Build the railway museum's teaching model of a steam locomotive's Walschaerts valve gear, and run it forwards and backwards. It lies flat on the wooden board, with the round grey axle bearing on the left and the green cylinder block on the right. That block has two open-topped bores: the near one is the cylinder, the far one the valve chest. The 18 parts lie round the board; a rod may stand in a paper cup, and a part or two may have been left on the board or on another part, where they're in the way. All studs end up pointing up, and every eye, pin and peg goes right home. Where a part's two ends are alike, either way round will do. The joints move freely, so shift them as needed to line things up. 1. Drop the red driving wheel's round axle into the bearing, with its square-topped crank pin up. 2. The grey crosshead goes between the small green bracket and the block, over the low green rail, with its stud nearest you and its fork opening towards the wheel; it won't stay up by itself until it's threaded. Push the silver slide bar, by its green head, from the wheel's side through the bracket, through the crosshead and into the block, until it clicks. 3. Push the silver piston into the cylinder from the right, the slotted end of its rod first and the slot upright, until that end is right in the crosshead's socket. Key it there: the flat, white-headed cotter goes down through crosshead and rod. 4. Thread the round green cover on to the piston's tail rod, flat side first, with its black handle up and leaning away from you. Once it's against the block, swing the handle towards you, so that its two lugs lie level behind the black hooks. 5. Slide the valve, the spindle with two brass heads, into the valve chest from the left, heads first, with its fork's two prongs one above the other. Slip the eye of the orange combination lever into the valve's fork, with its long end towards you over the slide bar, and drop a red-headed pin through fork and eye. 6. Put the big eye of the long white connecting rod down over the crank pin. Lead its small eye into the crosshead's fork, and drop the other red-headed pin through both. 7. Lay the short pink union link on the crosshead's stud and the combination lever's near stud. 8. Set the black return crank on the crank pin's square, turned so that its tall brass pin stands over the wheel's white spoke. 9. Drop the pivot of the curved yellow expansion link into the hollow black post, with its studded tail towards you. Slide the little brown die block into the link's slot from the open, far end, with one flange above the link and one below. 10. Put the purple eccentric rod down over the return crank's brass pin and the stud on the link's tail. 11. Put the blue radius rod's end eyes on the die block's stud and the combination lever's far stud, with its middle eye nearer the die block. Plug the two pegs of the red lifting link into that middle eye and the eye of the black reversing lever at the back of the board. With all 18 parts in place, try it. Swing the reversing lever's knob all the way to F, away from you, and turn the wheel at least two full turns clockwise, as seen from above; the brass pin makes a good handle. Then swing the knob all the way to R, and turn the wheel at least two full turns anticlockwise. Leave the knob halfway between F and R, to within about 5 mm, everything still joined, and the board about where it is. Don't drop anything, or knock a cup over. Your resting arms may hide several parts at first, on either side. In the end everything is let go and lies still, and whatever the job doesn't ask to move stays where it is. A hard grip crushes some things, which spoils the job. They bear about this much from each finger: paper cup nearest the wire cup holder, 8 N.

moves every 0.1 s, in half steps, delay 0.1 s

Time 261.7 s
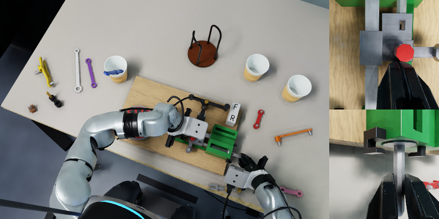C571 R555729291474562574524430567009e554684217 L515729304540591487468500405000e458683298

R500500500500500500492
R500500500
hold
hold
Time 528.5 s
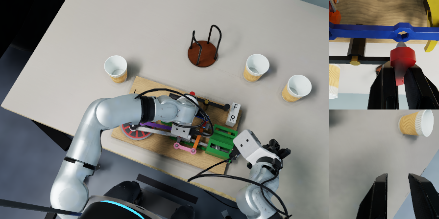C571 R569697293538567564555428542019e558664224 L517717330515587547405500530009e467660300

hold
hold
hold
hold
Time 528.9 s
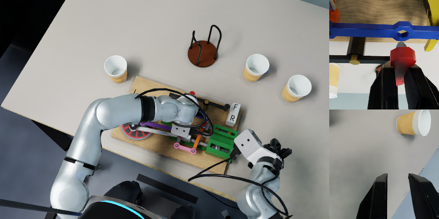C571 R569696293538566565555428541019e558664224 L517718330514587547405500530009e467660300

L498506501
L496510500502502504491
L496508502
L496508502
L496504502
L498504501
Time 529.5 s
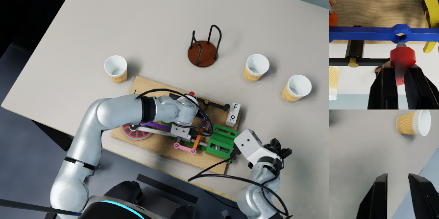C571 R569696293538566565555428542019e558664224 L516718330514587547405498530009e467660300

L497504499
L497504499
L499504498
hold
hold
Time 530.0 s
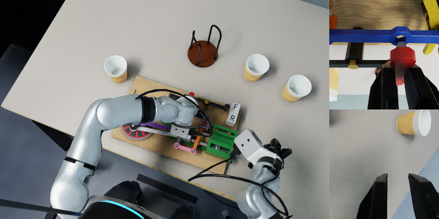C571 R569696293538566565555428542019e558664224 L516719330513587547405498531009e467660300

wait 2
L501504502
L501506502
L502506504
L501506502
L500510500
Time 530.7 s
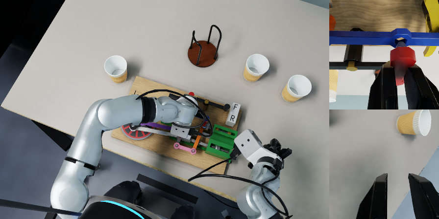C571 R569696293538566565555428542019e558664224 L516720330513587547405498530009e467661300

L500512500
L500512500
L498510501
L498506501
